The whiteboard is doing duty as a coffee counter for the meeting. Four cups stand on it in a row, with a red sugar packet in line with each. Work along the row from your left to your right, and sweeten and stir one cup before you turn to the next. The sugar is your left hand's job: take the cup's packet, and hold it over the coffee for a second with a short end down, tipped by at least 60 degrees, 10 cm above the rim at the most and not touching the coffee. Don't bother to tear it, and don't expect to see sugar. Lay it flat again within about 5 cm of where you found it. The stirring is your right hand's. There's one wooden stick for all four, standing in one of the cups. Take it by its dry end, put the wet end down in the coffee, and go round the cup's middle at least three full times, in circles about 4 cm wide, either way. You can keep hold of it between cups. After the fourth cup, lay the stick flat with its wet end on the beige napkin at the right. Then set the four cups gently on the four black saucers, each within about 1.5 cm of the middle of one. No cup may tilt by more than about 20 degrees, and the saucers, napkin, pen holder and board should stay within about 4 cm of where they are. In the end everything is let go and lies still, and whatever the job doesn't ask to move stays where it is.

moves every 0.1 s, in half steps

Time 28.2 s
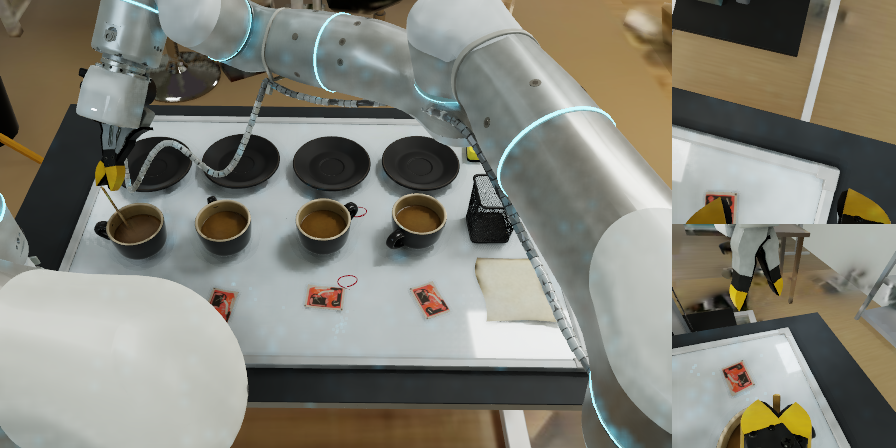C550 R406668407472570434406493533004e533592387 L397683356500600500402500481067e390518277

R501508478484500499497
R510502475483498492497
R516498488490500487497
R522502501496500482497
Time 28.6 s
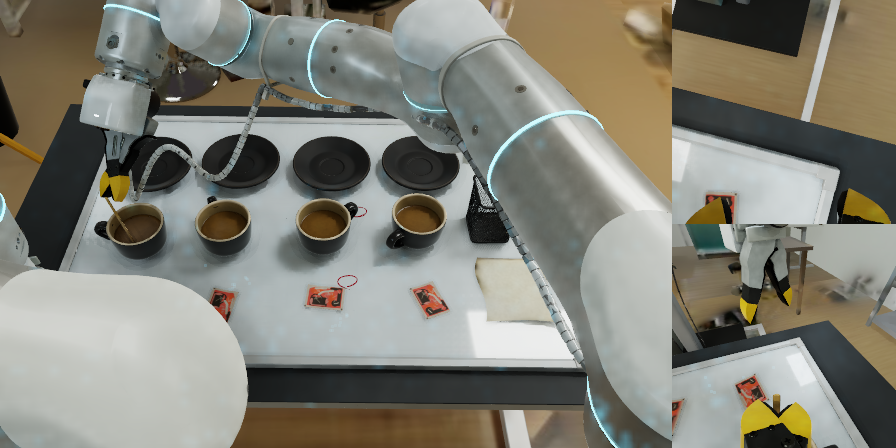C550 R410669403478565428405503532004e530594386 L397683356500600500402500481067e390518277

R518500514507500486497
R512504525515502489497
R504502527516500497497
R498504528517498503497
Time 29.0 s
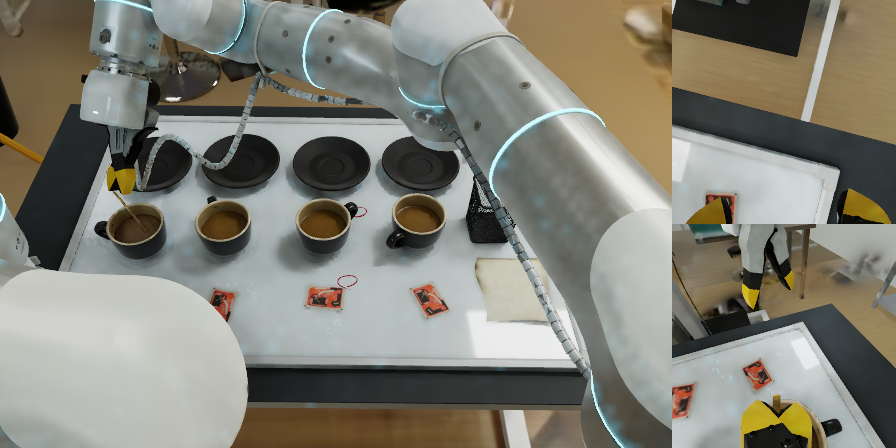C550 R411669408481573435406505533004e529593386 L397683356500600500402500481067e390518277

R486502518511498510497
R479500508508500516497
R481502493499500516497
R487502477489498514497
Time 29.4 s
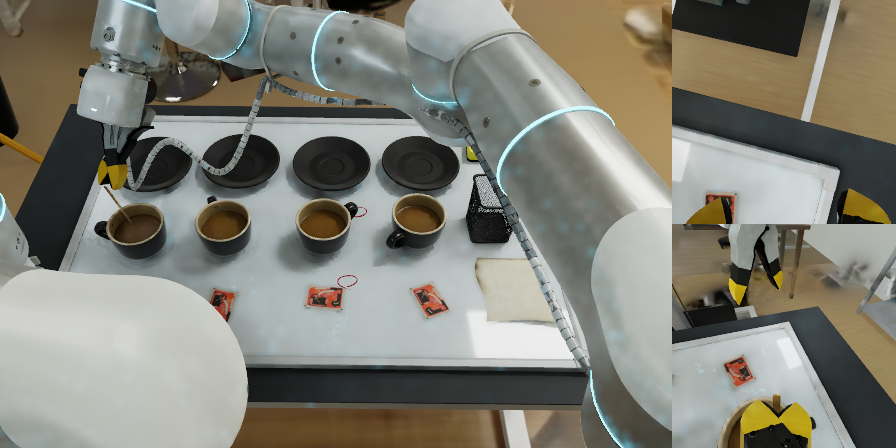C550 R406668409473572436406493533004e532592387 L397683356500600500402500481067e390518277

R494502474485498505497
R502500472482498500497
R509498481485500492497
R521502488491500485497
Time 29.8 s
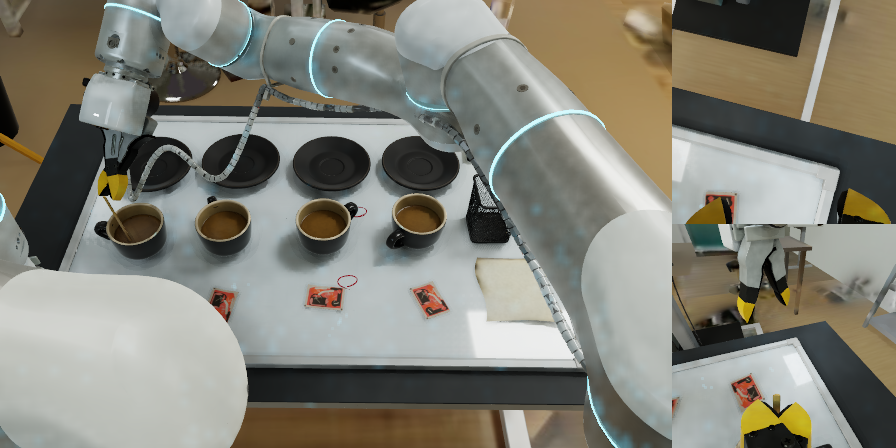C550 R409669403476565428405500532004e530594387 L397683356500600500402500481067e390518277

R520500504499500485497
R520500515506500484497
R509502524514500491497
R501504530519500498497
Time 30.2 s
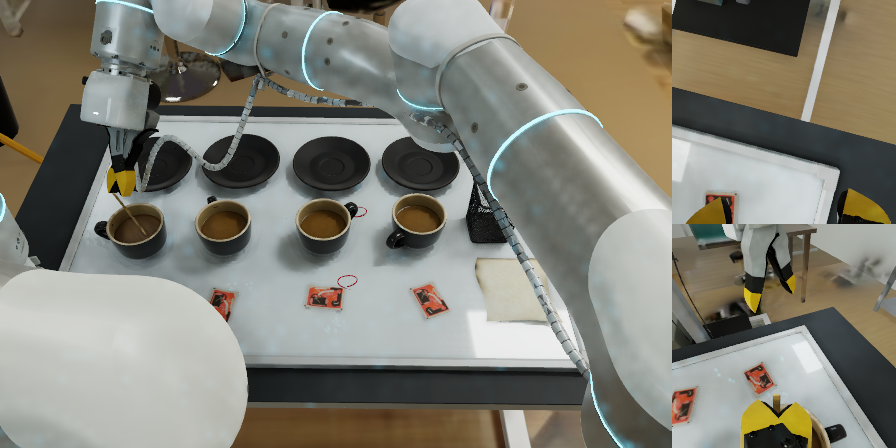C550 R412669407482572433406506533004e528593386 L397683356500600500402500481067e390518277

R493502523516500506497
R485502516512500512497
R484504503505498515497
R481502491497498517497
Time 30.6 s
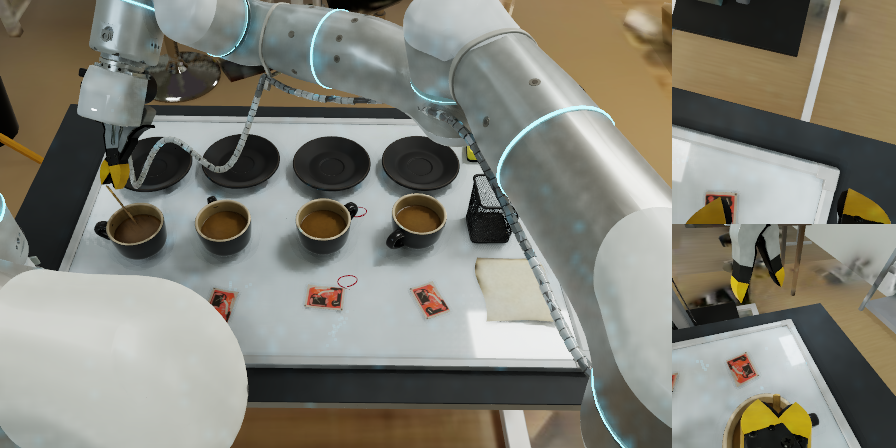C550 R407669410474574438406495533004e532592387 L397683356500600500402500481067e390518277

R488502479487498510497
R495500471483498506497
R502500477483500497497
R514500478484500490497
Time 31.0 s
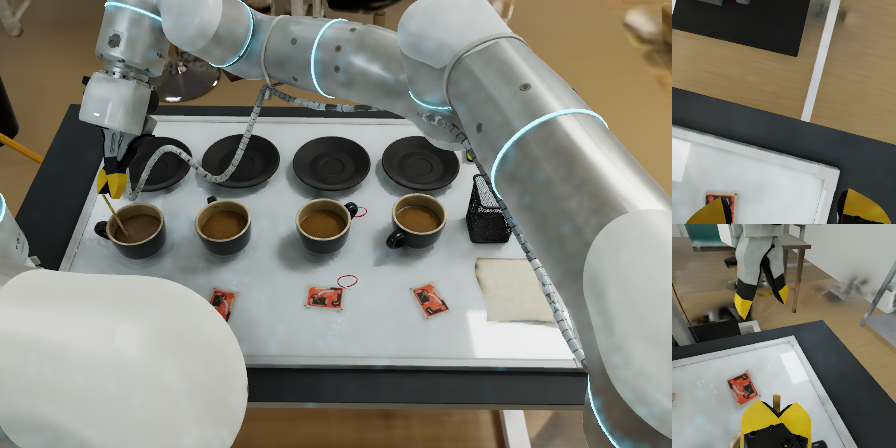C550 R408669404474566429405498532004e531593387 L397683356500600500402500481067e390518277

R517498494493500486497
R522502505500500482497
R515498517509500487497
R512504525515500491497
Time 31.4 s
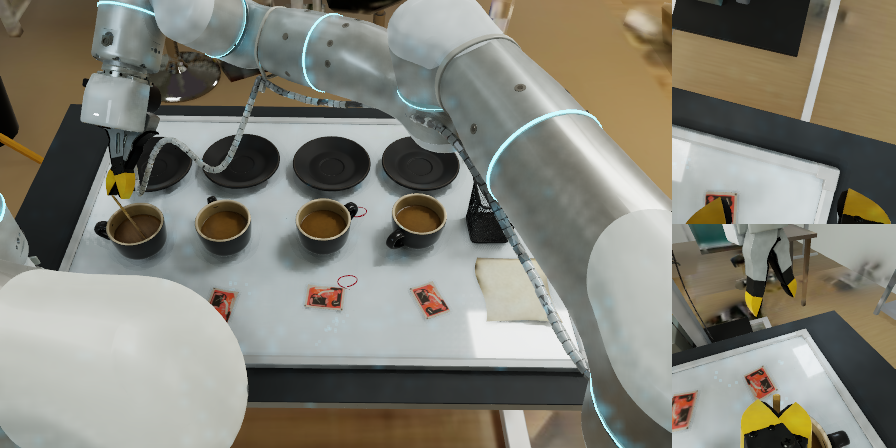C550 R412669405482570431406507532004e528593386 L397683356500600500402500481067e390518277

R499502527515500499497
R490504527517500508497
R484502514510500513497
R480500500504498518497
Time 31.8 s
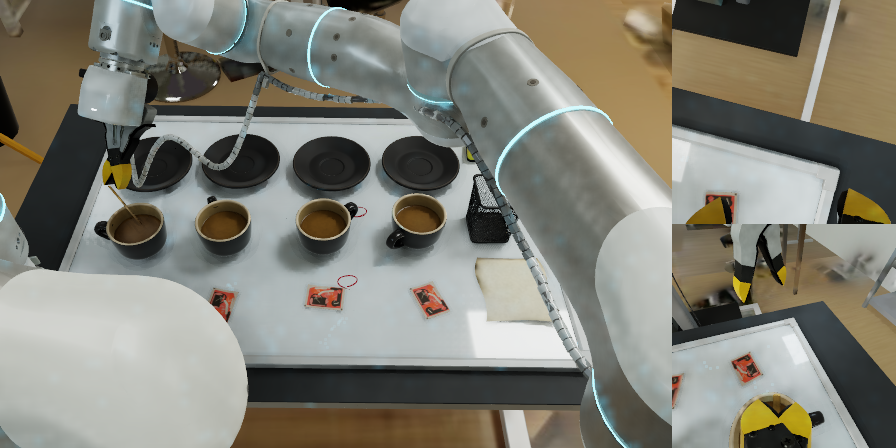C550 R408669410476575438406497533004e531592387 L397683356500600500402500481067e390518277

R483502488494498516497
R488502475485498511497
R497498475484498503497
R504490476485498496497
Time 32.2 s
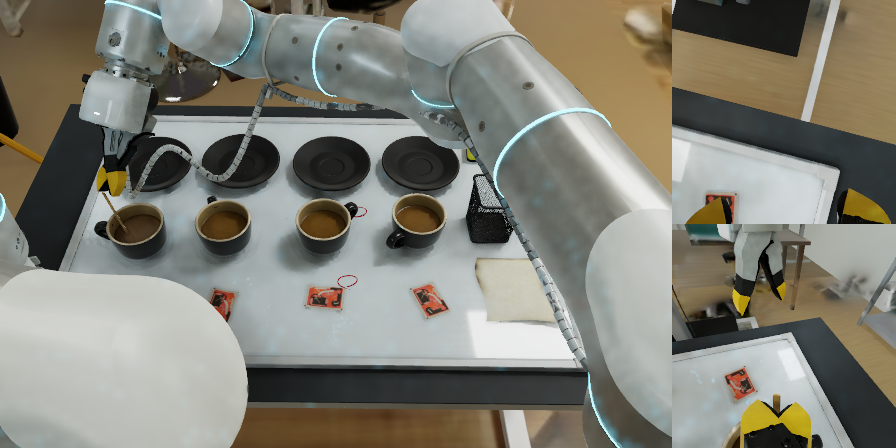C550 R407668405473567431405495532004e532593387 L397683356500600500402500481067e390518277

R500488487489500496497
R497484499
R499476503
R496468502
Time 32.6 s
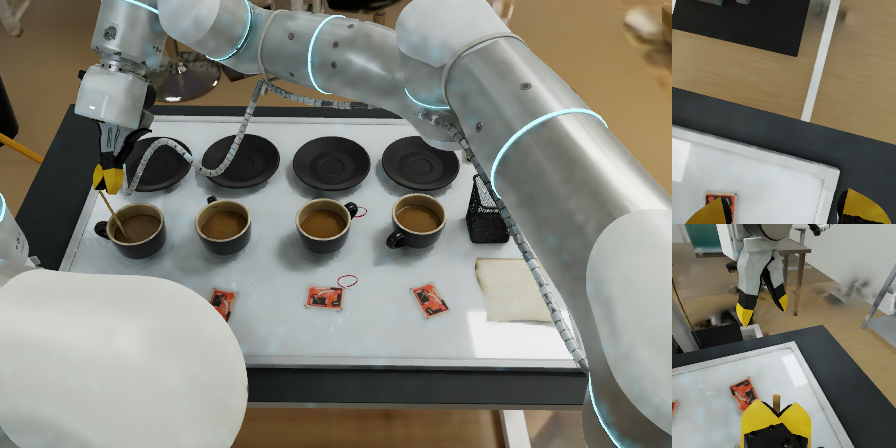C550 R407665404474565429405497532004e530593387 L397683356500600500402500481067e390518277

R497466504
R500468504
R500468504
R500468504
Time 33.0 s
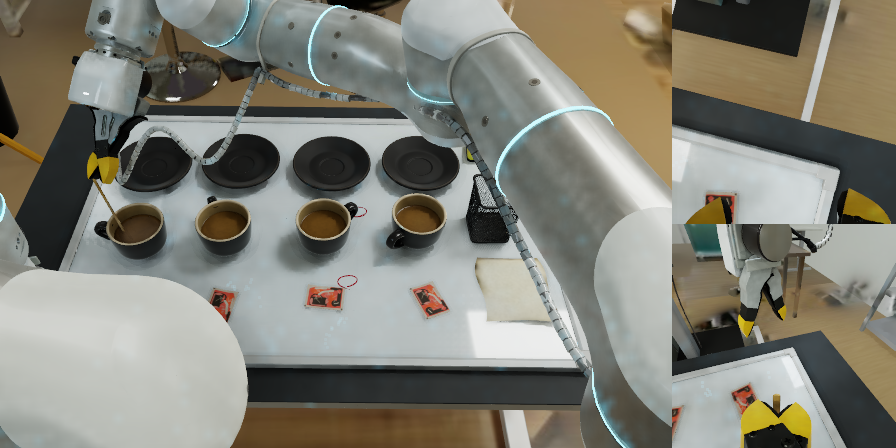C550 R407659404474565429405497532004e531592387 L397683356500600500402500481067e390518277

R500470504
R499482503
R500492504
hold
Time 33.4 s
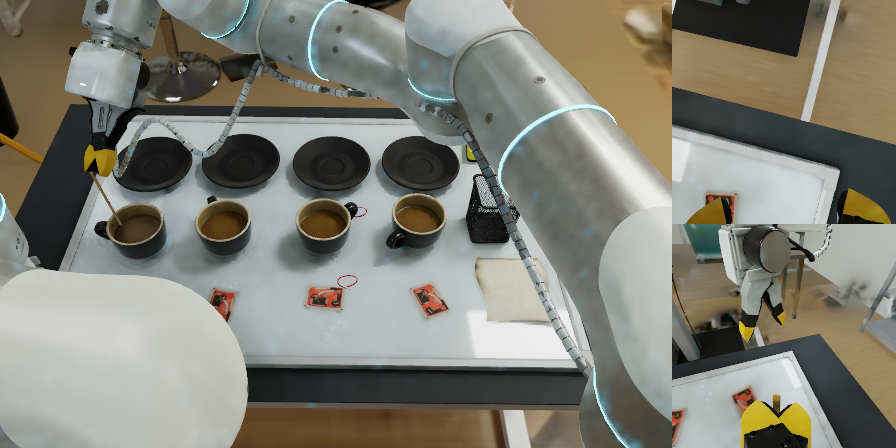C550 R407656404474565429405497532004e532591387 L397683356500600500402500481067e390518277

hold
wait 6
R515500504e518498505
R554498516498500501497e552494513
R611494534e602486520
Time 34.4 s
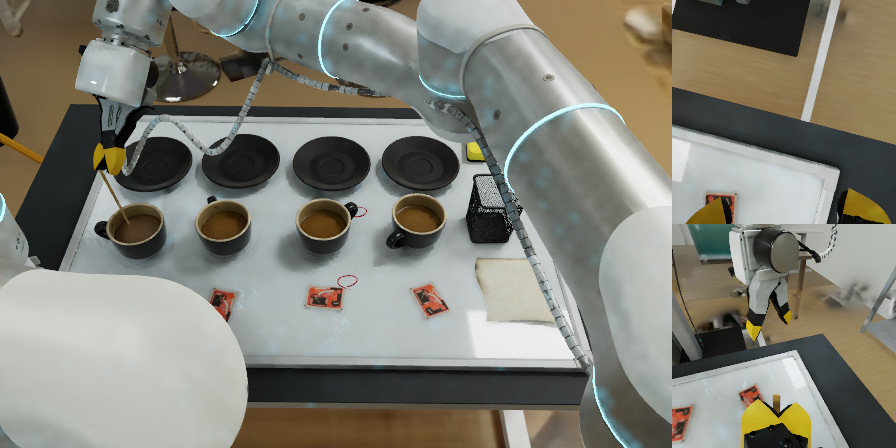C550 R413655405474565428405497532004e538590388 L397683356500600500402500481067e390518277

R661482546496504500497e646474519
R690462543e675460510
R702450531e685446494
R693436511504500503497e677436476
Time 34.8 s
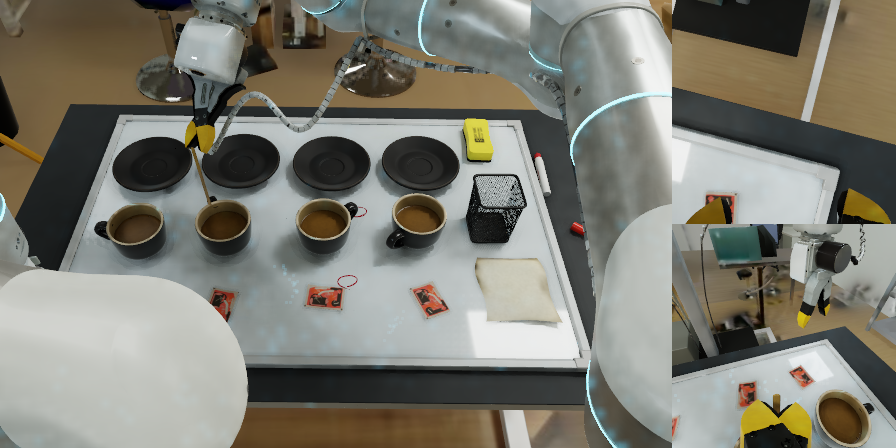C550 R449649413473564428406498533004e567583389 L397683356500600500402500481067e390518277

R669432493e657434463
R633440482504498500497e621442461
R585462482e575462471
R534480488e533482486
